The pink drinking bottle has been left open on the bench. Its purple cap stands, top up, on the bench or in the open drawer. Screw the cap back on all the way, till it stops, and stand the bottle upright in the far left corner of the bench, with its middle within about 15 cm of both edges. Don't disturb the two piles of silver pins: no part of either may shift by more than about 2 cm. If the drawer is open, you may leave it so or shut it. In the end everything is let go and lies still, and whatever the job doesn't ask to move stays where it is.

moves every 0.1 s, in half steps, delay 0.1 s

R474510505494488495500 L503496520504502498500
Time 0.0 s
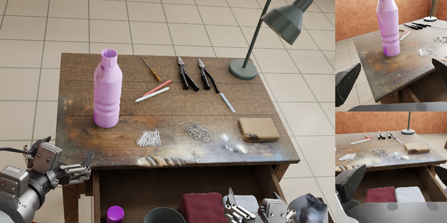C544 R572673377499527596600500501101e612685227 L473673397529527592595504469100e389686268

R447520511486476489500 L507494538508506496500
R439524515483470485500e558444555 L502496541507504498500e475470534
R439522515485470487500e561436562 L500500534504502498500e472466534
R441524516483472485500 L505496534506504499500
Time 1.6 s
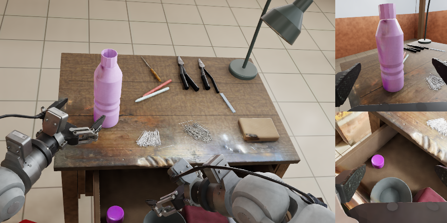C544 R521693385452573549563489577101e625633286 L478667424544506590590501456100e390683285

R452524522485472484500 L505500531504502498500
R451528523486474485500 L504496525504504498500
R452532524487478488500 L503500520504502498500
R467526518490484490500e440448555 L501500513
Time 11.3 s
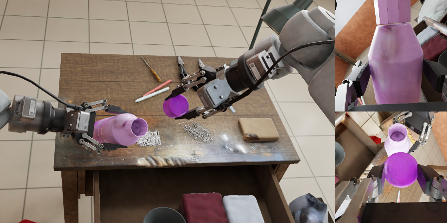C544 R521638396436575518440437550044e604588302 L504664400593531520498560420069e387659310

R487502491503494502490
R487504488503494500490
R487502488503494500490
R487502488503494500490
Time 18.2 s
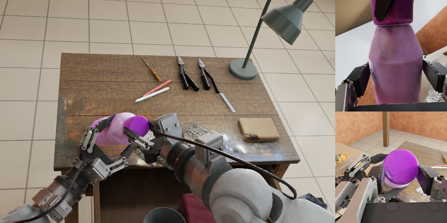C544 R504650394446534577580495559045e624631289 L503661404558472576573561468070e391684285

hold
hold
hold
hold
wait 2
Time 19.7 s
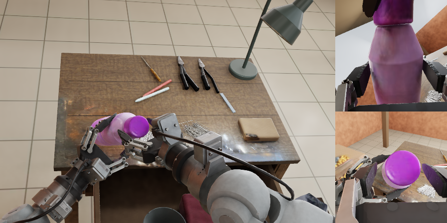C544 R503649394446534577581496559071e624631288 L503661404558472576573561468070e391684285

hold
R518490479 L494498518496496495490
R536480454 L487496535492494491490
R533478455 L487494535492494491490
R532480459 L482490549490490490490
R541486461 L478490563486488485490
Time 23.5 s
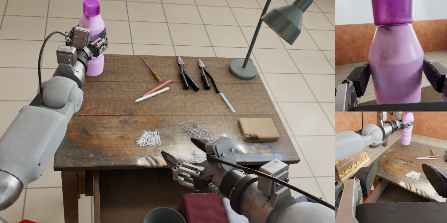C544 R525644378446534577581496559071e637625260 L470660499512499599599500488070e439667335

L495512516
L500514510
L501514506
L504516505
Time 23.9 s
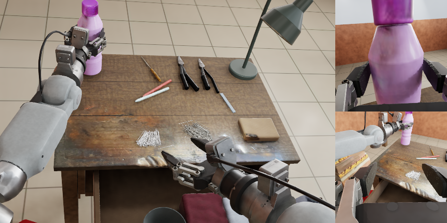C544 R525644378446534577581496559071e637624260 L468663502512500599599500488070e441663338

L502514507
L504510505
L502508501
L503508500
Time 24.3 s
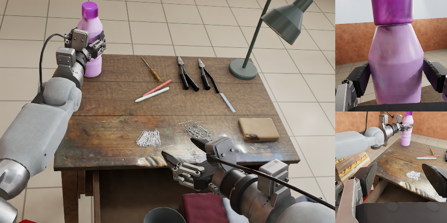C544 R525644378446534577581496559071e637624260 L468665503512500599599500488070e443661339

L504506501
L504506501
L506502499
L506502499
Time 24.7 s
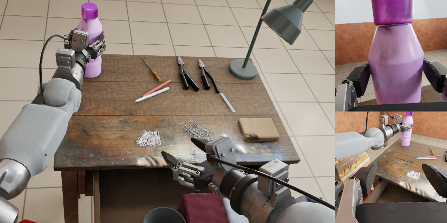C544 R525644378446534577581496559071e637624260 L468666503512500599599500488070e443661339

L506502499
hold
hold
hold
L500500500498500499523
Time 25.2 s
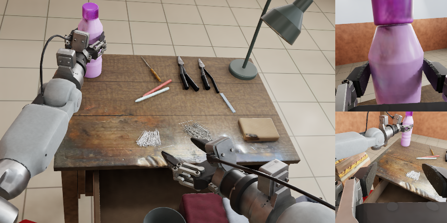C544 R525644378446534577581496559071e637624260 L469666503512500599599500488070e443661339

L500500500498500499523
L500500500500500500520
L497502500500500500507
hold
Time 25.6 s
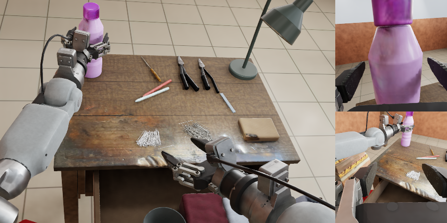C544 R525644378446534577581496559071e637624260 L469666503512500599599500488091e443661339

hold
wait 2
L496490472500500500509
L493482442500500500509
L494476431503500500507
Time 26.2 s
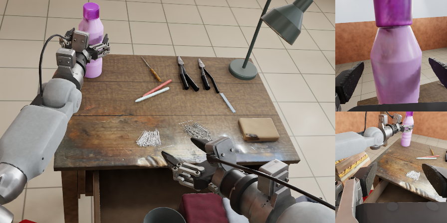C544 R525644378446534577581496559071e637624260 L468665500512501599599500488096e440665337

L503480455
L506482462
L496486462
L492488460
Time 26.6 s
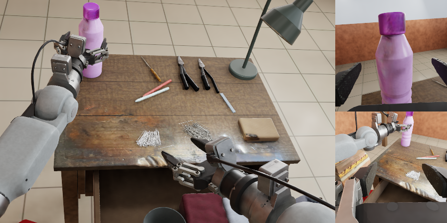C544 R525644378446534577581496559071e637624260 L468662491512500599599500488100e431674329

L497488468
L497490473
L497494480
L496496485
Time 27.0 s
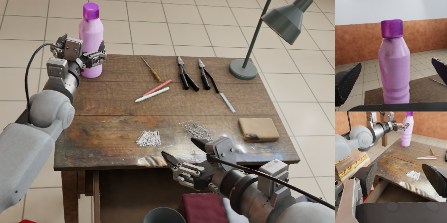C544 R525644378446534577581496559071e637624260 L467659485512500599599500488100e427677325

L496498485
L495496484
L493496485
L495496486
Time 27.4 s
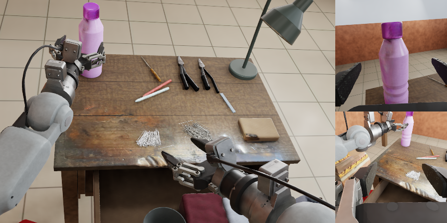C544 R525644378446534577581496559071e637624260 L467659482512500599599500488100e425679323

L496498492
L497502498
L496502499
L496502499
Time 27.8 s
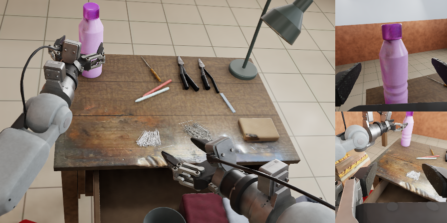C544 R525644378446534577581496559071e637624260 L467658481512500599599500488100e424679322

L496502499
L497502500
hold
hold
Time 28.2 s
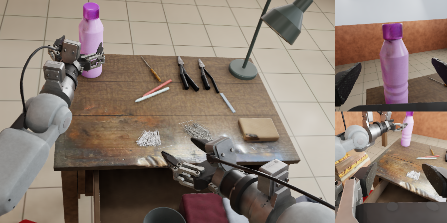C544 R525644378446534577581496559071e637624260 L466658480512500599599500488100e424680322

hold
hold
hold
hold
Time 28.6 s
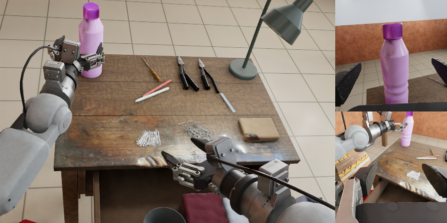C544 R525644378446534577581496559071e637624260 L466658480512500599599500488100e424680322

hold
hold
hold
hold
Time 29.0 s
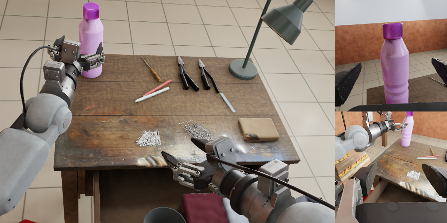C544 R525644378446534577581496559071e637624260 L466658481512500599599500488100e424680322

done
